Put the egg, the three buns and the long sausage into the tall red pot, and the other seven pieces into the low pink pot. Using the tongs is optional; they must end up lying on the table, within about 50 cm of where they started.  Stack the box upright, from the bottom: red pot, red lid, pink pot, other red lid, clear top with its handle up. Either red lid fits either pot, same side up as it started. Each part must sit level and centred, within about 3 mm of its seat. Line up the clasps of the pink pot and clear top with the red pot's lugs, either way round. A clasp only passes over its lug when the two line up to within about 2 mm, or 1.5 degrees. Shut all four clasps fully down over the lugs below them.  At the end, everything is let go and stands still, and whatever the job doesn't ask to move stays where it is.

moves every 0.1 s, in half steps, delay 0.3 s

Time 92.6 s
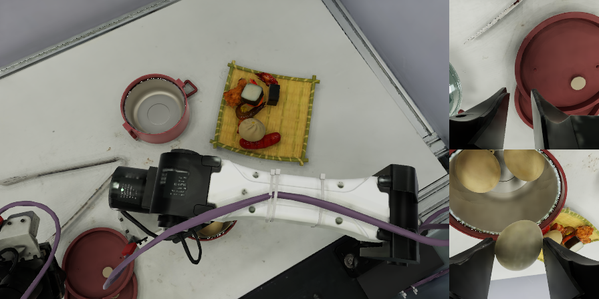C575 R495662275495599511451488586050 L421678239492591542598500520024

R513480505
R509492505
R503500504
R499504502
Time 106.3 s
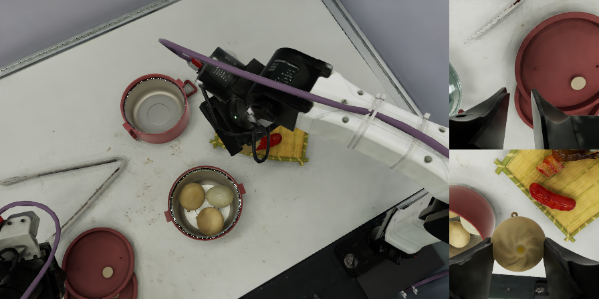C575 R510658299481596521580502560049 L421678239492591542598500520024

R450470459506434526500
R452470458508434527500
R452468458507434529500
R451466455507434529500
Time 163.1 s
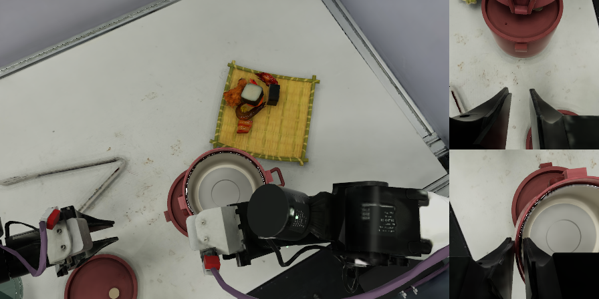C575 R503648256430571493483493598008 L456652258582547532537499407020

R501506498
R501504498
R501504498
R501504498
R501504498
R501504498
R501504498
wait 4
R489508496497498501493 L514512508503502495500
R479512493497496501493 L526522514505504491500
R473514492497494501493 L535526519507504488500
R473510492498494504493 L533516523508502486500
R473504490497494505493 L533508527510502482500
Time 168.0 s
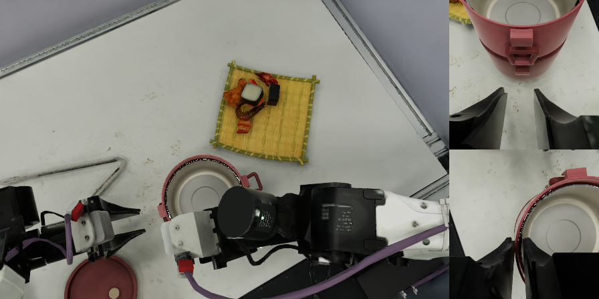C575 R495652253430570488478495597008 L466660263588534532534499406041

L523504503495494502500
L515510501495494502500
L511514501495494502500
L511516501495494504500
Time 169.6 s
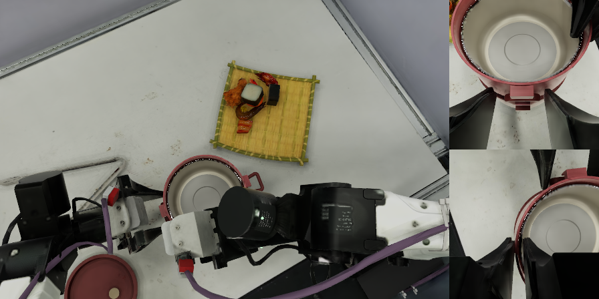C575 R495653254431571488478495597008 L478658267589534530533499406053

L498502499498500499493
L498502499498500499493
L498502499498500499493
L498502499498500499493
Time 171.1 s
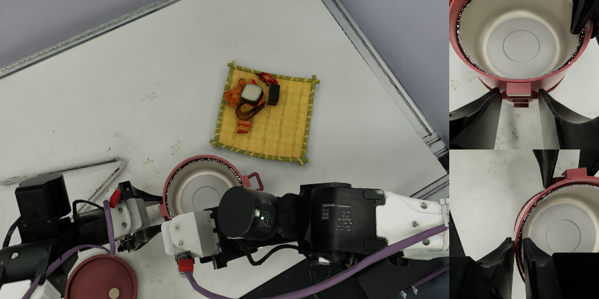C575 R495653254430571488478495597008 L478658267588535531534499406040

R502502505 L470520493
R506504506 L470528493
R505504507 L474526497502500505500
R505504507 L476530498501498507500
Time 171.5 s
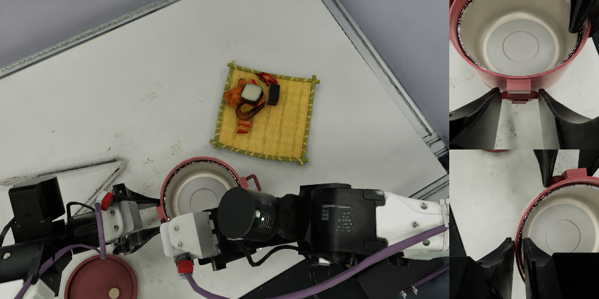C575 R494652253429570487478496597008 L476658265589533530533497406040

R506504506 L477532501501498510500
R503502506 L477534501501498510500
R503502506 L477538501500498509500
R503502504 L477542501497498510500
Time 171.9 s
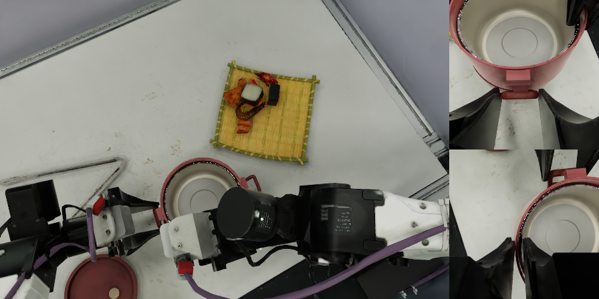C575 R495652252430570486477496597008 L474659264590531530532497405040

R501500503 L477544501497496510500
L479540500497496510500
L479534500497496510500
L480532498497496510500
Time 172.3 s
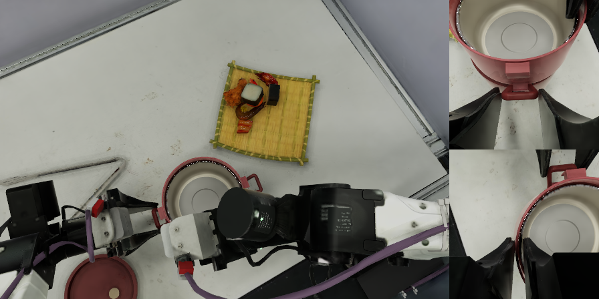C575 R495653253431571487477496597008 L474660264591530529531498405040

L482532499497496510500
L482530499497496510500
L485530499497496510500
L485530499497496510500
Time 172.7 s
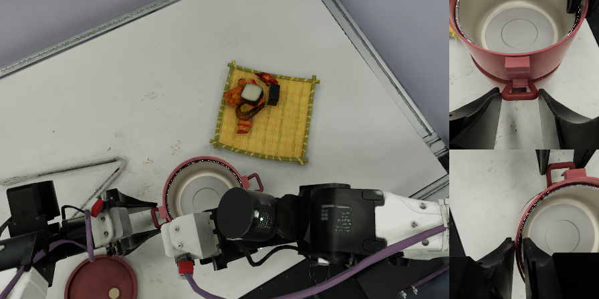C575 R495653253431571487477495597008 L473661264591530529531499405040

L487526500498496508500
L492516502499498506500
L495506504
L498500504
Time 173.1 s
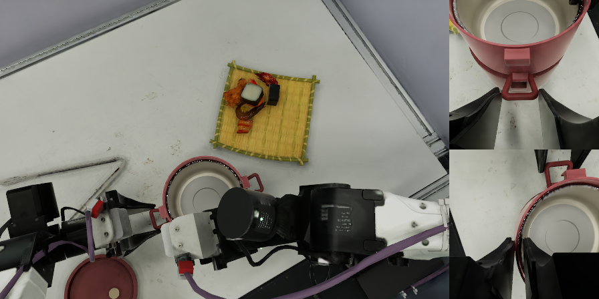C575 R495653253431571488477495597008 L472663264590533530532498405040

L500496504
L501494503
L503492504
L503492504
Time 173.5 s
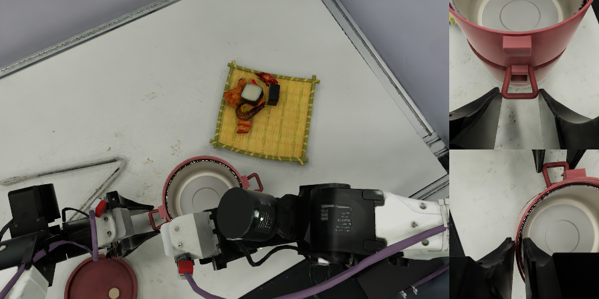C575 R495653253430571488477495597008 L471666264589535530533497406040

L503492504
L503492504
L503492504
L503492504
L503492504
L501492503
L502492501
L502494501
L502494501
L502494501
L502494501501500498515
L502494501501500498515
L502494501501500498512
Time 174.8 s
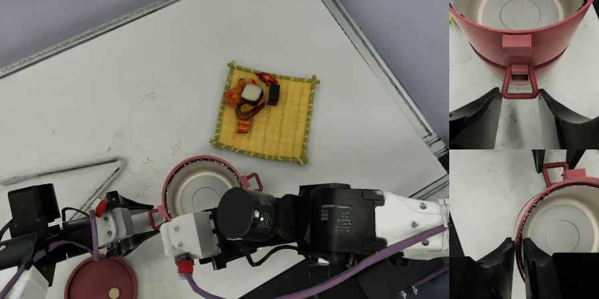C575 R495652253430571488478495597008 L471666264588536530533498406039

R504504502 L505494496
R504506502 L506496494
R504506502 L505496496
R504506502 L493484492
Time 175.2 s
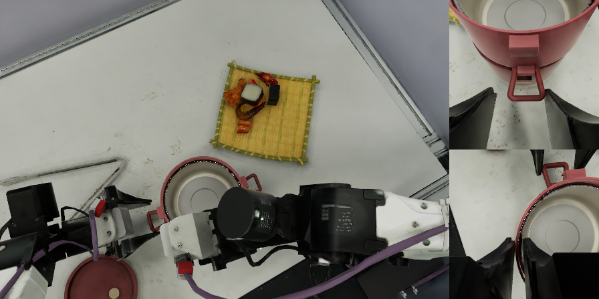C575 R495652253430570487477495597008 L470666265588536531533500406053

R503506504 L483472489
R503506504 L474462486
R504506502 L470458484499500497500
R504506500 L482472483
R504506500 L496488482496502495500
R504506500 L507498483496504495495
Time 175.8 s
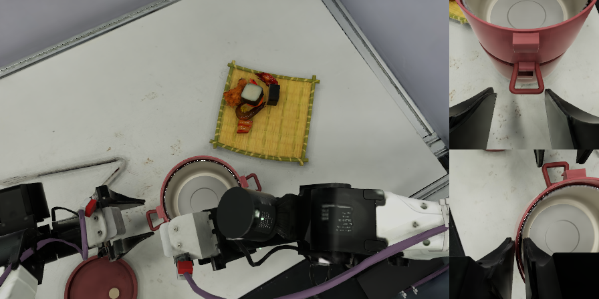C575 R494652253430570487477495597008 L467662265587536533535501406053

R504506500 L508500489496502495495
R504506500 L507498490496502495493
R504506500 L507498492497502496493
R504506500 L507498492497502496493
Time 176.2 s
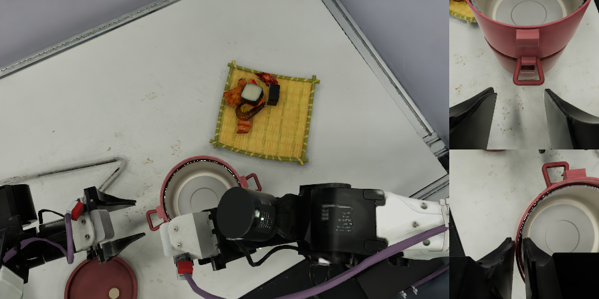C575 R494652253430570487477495597008 L465660264587536533535501406051

R505506498 L505500496499502497493
R504506500 L504500497499502497493
R504506500 L503500499499500497493
R503504499 L502502501498500499493
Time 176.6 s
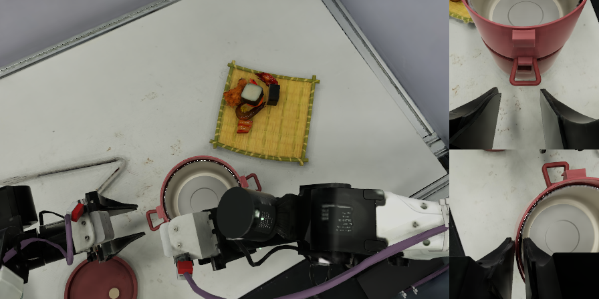C575 R494652253430570487477495597008 L465660263588536532534500406042

L501502503500500500493
L499502502500500500493
L499502502500500500493
L499502502500500500493
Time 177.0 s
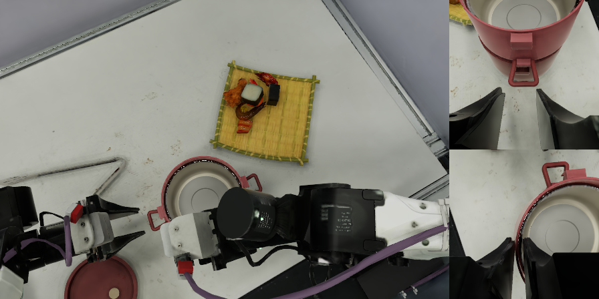C575 R495652253430570487477495597008 L465659262588535532534500406033

L499502502500500500494
hold
hold
hold
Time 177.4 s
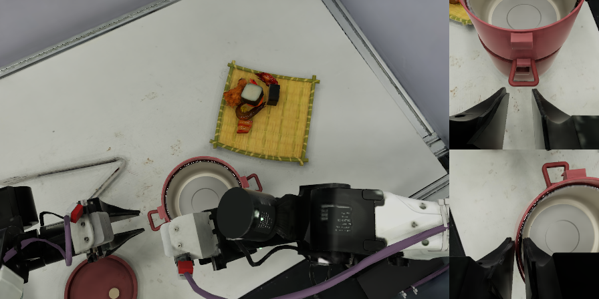C575 R495652253430570487477495597008 L465659262588535532534499406024

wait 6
R500500500504500502493
R500502500504502505493
R499500502504502505493
R495496502504502505493
R488488500503500506493
R487490502503500506493
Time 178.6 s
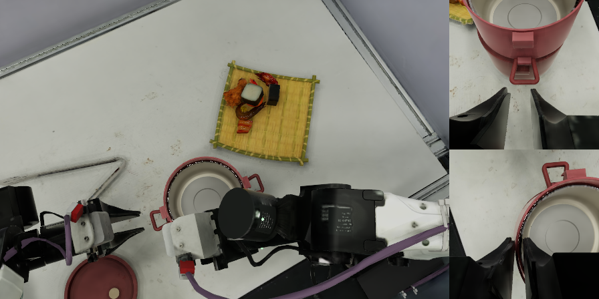C575 R496654253431571487477495597008 L465660262588535532534499406022

R487490500503500506493
R488490500503500506493
R488492500
R493494501
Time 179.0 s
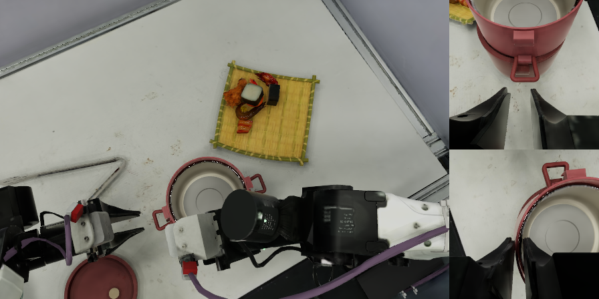C575 R496654253431571488478495597008 L465660262588535532534499406022

R495496502
hold
hold
hold
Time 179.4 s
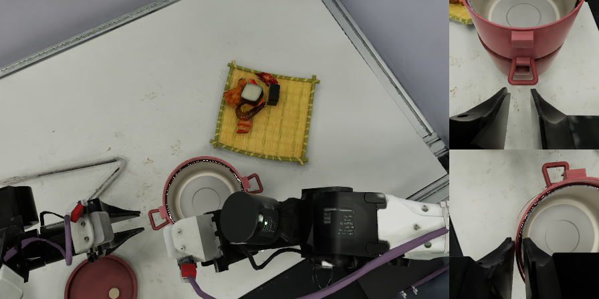C575 R495653253429570489478493597008 L465660263588535532534499406022

hold
R499498502
R499498506
R499498506
R499498506
R498498504
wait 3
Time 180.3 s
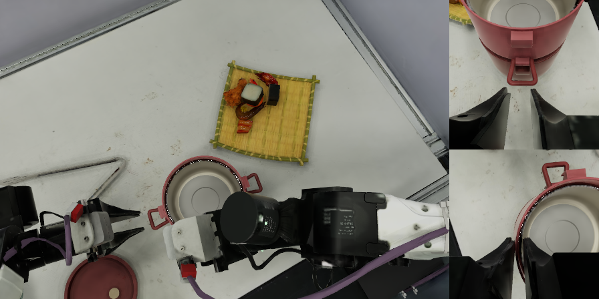C575 R495653253429570489478492597008 L465659263588535532534499406022

hold
hold
hold
hold
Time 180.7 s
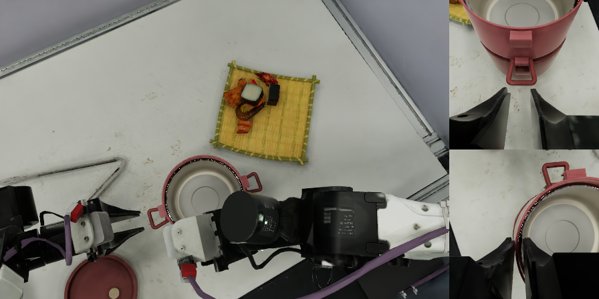C575 R495653254429570489478492597008 L465659263588535532534499406022

hold
R503504499
R503504499
hold
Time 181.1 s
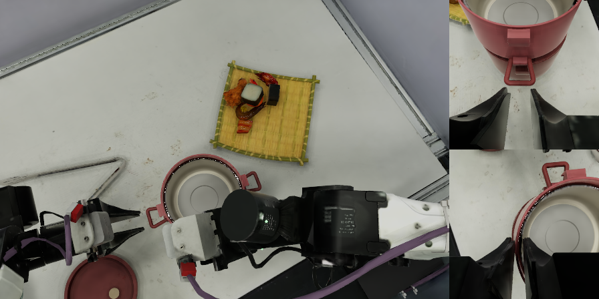C575 R495652254428569489478492597008 L465659263588535532534499406022

hold
R502502496498498499493
R501502494
R501502494
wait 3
R501504498
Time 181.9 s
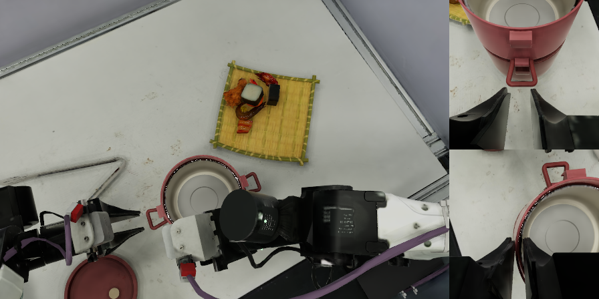C575 R495652253429569488477493597008 L465659263588535532534499406022

R501506498
R501506498
R501508498
R501508498
R500508500
R500508500500500500529
R500508500500500500529
R500508500500500500526
R505512498
R510516499
R510516499499500493500
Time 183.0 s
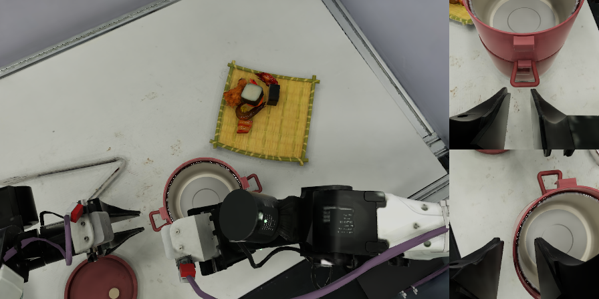C575 R494652253427568488477492597035 L465659263588535532534499406022

R512516500499500493500
R509484500498500495500
R509456500
R507420499
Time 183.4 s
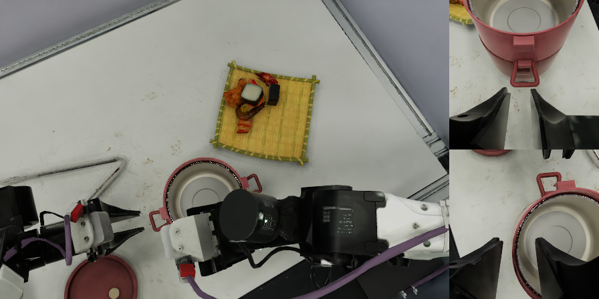C575 R493652253427567488477492597036 L465659263588535532534499406022

R501388498
R523406517496496507500
R549440536491492509500
R559478539491492504500
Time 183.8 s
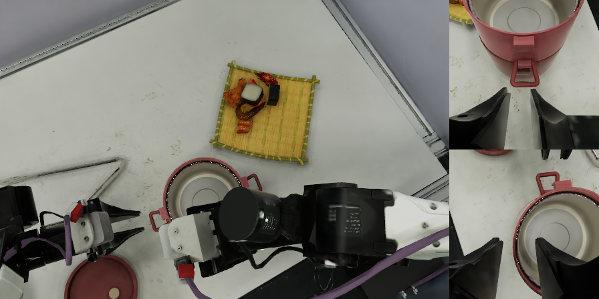C575 R494645253428568488477492597036 L465659263588535532534499406022

R567486541489488512500
R566492534488482518500
R569498540486478522500
R549490531488482523500
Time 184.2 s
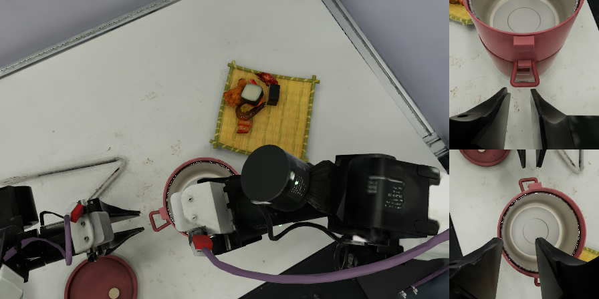C575 R497635261423563488479493597036 L465659263588535532534499406022

R536504517491478525500
R529528509491476525500
R536548517489478524500
R525532516493482521500
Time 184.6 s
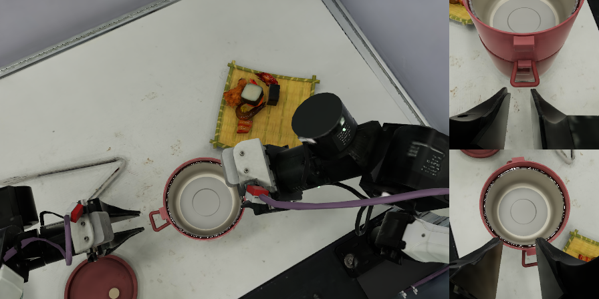C575 R508636270419556484478497598036 L465659263588535532534499406022

R519530511496480525486
R515528506497480526486
R518538505497482523489
R518534510497486519500
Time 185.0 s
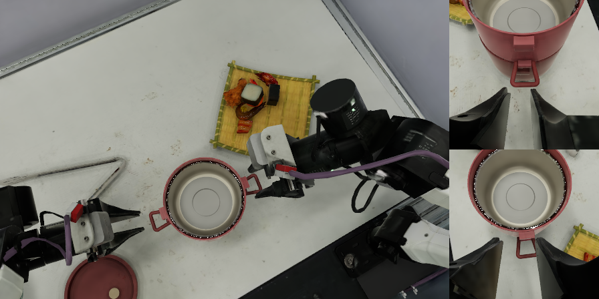C575 R514645275416550477475501597034 L465659263588535532534499406022

R508516502499484518500
R504514500498486517500
R505516498495488513500
R506518497494490511500
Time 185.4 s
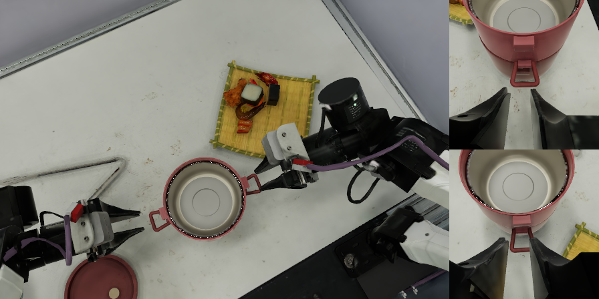C575 R517653278414543474471501596023 L465659263588535532534499406022

R506514497495490509500
R505510496495490509500
R506510497493492508500
R507512495492492507500
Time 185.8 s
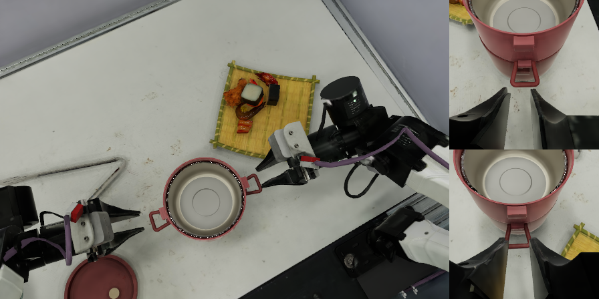C575 R518656280413539471469499595023 L465659263588535532534499406022

R508512493493492505500
R505508491493492505500
R504502489493494505500
R503500486492494502500
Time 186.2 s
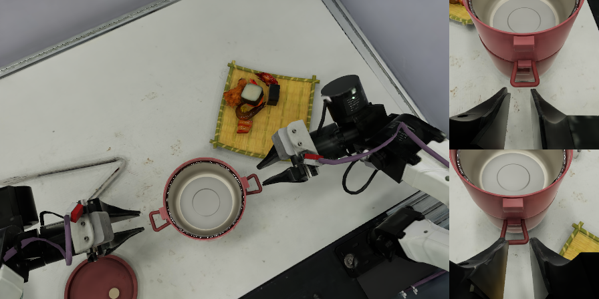C575 R519658281412537470467498594023 L465659263588535532534499406022

R503498486492496502500
R502498488492496502500
R502496488492496502500
R502498488492496502500
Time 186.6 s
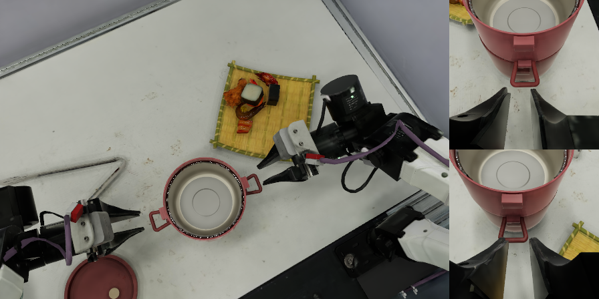C575 R519659281412537470466497594023 L465659263588535532534499406022

R503500490493498501500
R502502492494498499500
R503504495
R502504496
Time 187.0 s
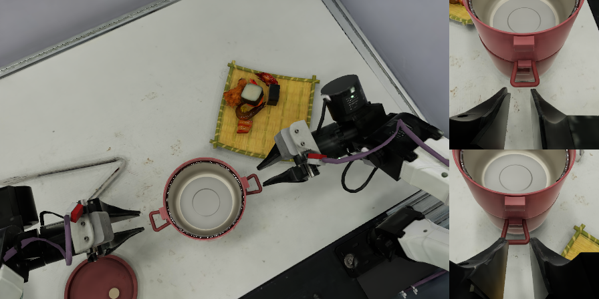C575 R519658280412535468465498594023 L465659263588535532534499406022

hold
hold
hold
hold
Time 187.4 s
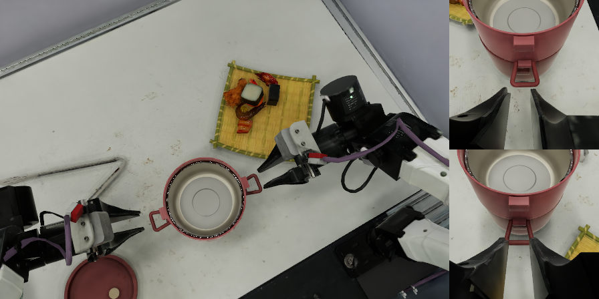C575 R519658280412534466464500593023 L465659263588535532534499406022

L498512499495500509540
L496524498493498517540
L495532497490498522533
L491542495489496528506
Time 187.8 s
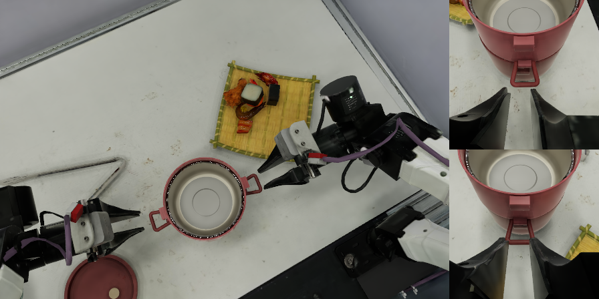C575 R520658279412534466464501593023 L465659263588535532534499406027

L493536492488498526500
L492530489489496519500
L505528491492496514500
L518530496492496511500
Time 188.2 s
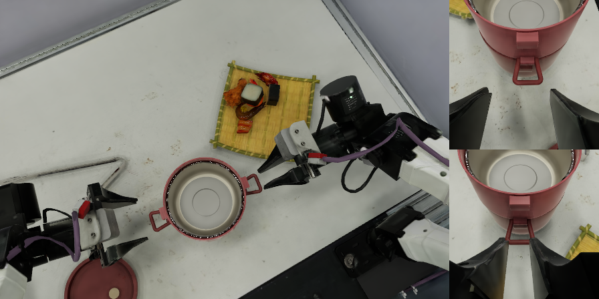C575 R520659279412534466464501593023 L465662264586540531534500406065

L519528494493498510500
L519524499495496509500
L513520500497494510500
L513522500497494510500
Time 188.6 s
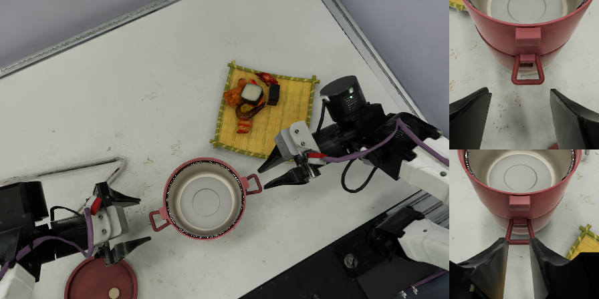C575 R520659279412534466464501593023 L467665264585544530534499406065

L512518500497496510500
L504514500500496509500
L497512496498494508500
L494512499497494510500
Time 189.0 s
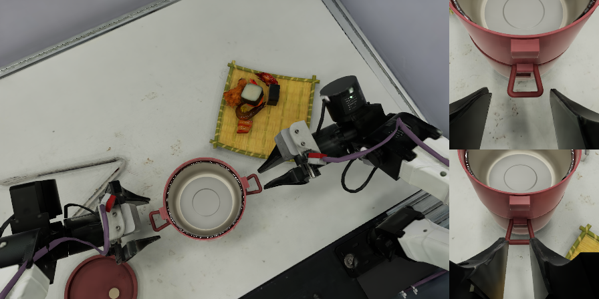C575 R520659279412534466464501593023 L470667264585544529533498406065

L492510502495496509500
L490510506497496510500
L489510512497496510500
L490510510497496510500
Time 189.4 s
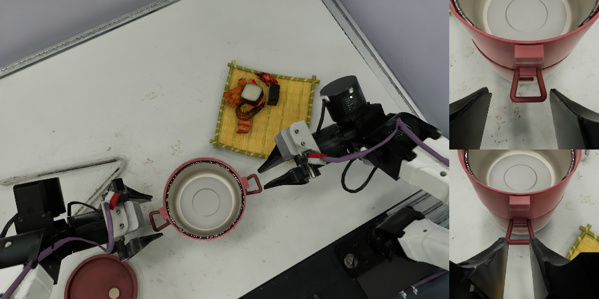C575 R520659279412534466464501593023 L471667266585544530534499406065

L489512508495496509500
L491512504495496509500
L492512502495496509500
L492512502495496509500
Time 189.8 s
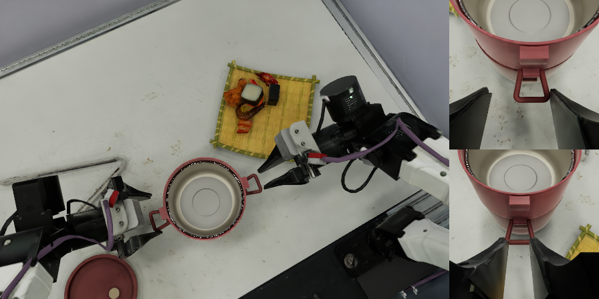C575 R520659279412534466464501593023 L471667266585544530534499406065

L492510502495496509500
L492510502496498507500
L495508502497498505500
L497506501
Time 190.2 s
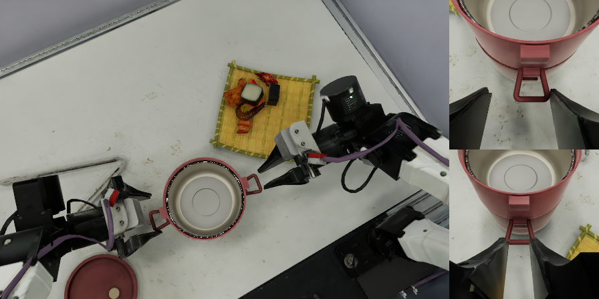C575 R520659279412534466464501593023 L470667267584545530534499406065

L499504497
hold
hold
hold
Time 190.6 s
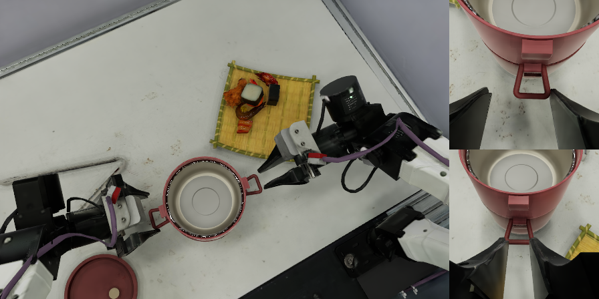C575 R520659279412534466464501593023 L469668267582548531535499406065

L505498491
L507500483
L507500483
L507500483
L494490478
L479480475
L471474470
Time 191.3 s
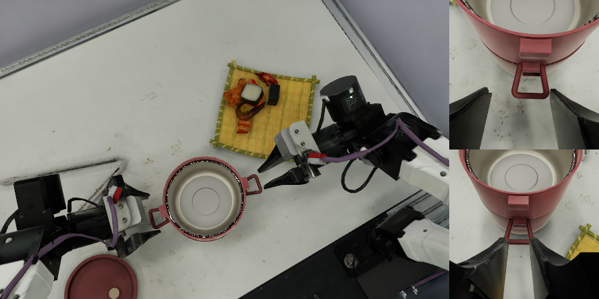C575 R520659279412534466464501593023 L469669267582548530535498406065

L466468470
L472464480507502499500
L487456486512502491500
L498450487514502483500
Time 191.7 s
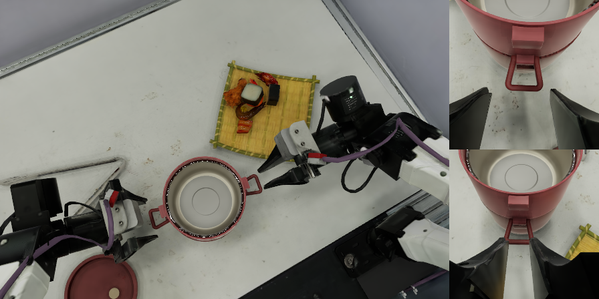C575 R520659279412534466464501593023 L467669264582549529536496407065

L505446491518502476495
L507438495521500470495
L508444498518502476493
L508452498517502482493
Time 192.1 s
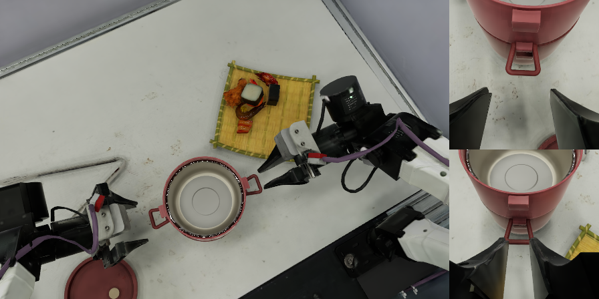C575 R520659279412534466464501593023 L464667263583548530536496407065

L508460498514502487493
L508464498513500489493
L505466498512500491493
L505468498510500490493
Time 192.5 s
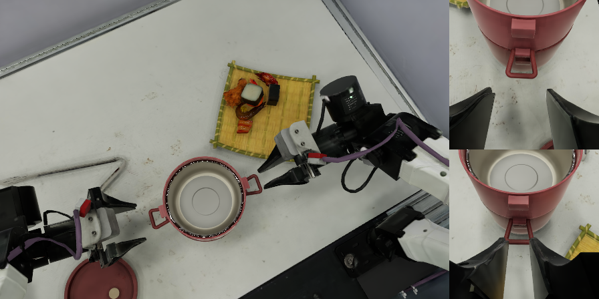C575 R520659279412534466464501593023 L464664262586541532536496407056

L505474498509500491493
L504484497506500494493
L503492499502500496493
L501500498501500498493
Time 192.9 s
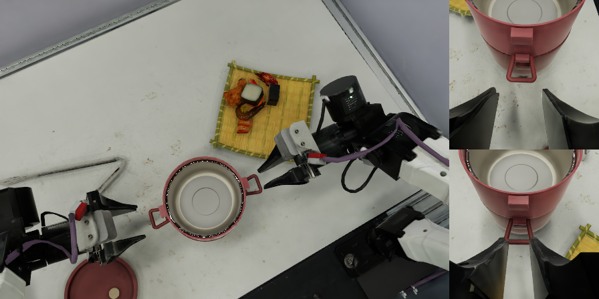C575 R520659279412534466464501593023 L465661262587537533536498407047

L499504497498500499493
L499506497497500501493
L499506497497500501493
L501506498497500501493
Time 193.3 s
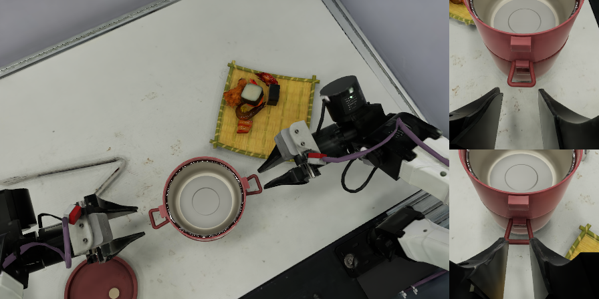C575 R520659279412534466464501593023 L465659262588534534536500407038

L500506500497500501493
L500506500497500501493
L501506498497500501494
L500506500
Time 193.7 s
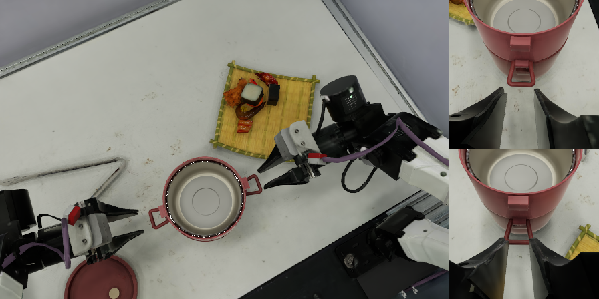C575 R520659280412534466464501593023 L465659262588534534536500407028

L500506500
L500506500
L500506500
L500506500
